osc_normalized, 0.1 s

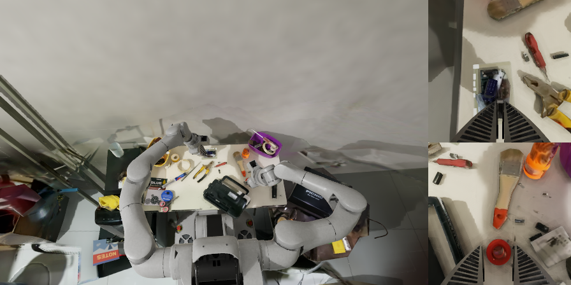R 441 -215 26, 32 13 -94, 40 -91 1, 47. L 634 37 32, 9 -32 -94, -99 6 -12, 7. Camera -82 -3 1302, 53 -2 -85, -6 -100 -2

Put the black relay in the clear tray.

[0.000, 0.000, 0.000, 0.000, 0.000, 0.000, 0.23, 0.000, 0.000, 0.000, 0.000, 0.000, 0.000, 0.90]
